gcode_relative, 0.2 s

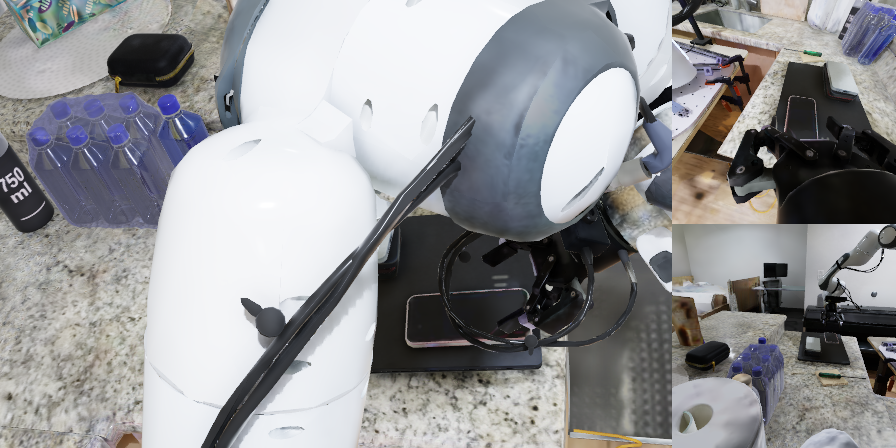R 414 -161 82, -5 82 -57, 99 10 7, 88. Camera -144 -184 789, 69 21 -69, 6 -97 -24

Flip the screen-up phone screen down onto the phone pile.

G91 G1 X-2.4 Y-18.4 Z-3.8 A2.2 B1.9 C-3.2 S87.5
